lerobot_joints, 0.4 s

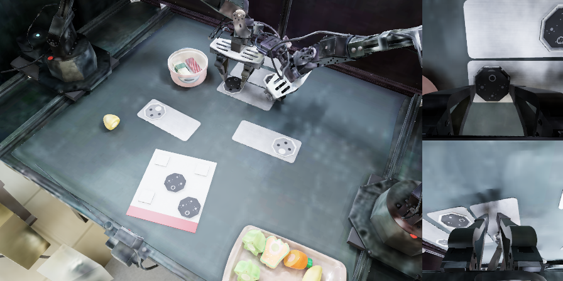R joints -32 12 30 23 21 -35, 200 -74 28, 12 46 -88, -97 26 0, 10. L joints 26 31 -3 0 62 -66, 198 42 25, 0 0 -100, 2 -100 0, 45. Camera -434 -263 683, 51 31 -81, 52 -86 0
{"right_j1.pos": -31.6, "right_j2.pos": 12.3, "right_j3.pos": 30.1, "right_j4.pos": 22.9, "right_j5.pos": 20.8, "right_j6.pos": -35.4, "right_grip.pos": 16, "left_j1.pos": 26.3, "left_j2.pos": 30.9, "left_j3.pos": -3.4, "left_j4.pos": 0.0, "left_j5.pos": 61.9, "left_j6.pos": -66.0, "left_grip.pos": 73}

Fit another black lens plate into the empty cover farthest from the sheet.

{"right_j1.pos": -31.5, "right_j2.pos": 13.8, "right_j3.pos": 30.7, "right_j4.pos": 25.4, "right_j5.pos": 18.9, "right_j6.pos": -38.2, "right_grip.pos": 15, "left_j1.pos": 26.1, "left_j2.pos": 31.4, "left_j3.pos": -2.9, "left_j4.pos": 0.0, "left_j5.pos": 61.1, "left_j6.pos": -66.0, "left_grip.pos": 67}
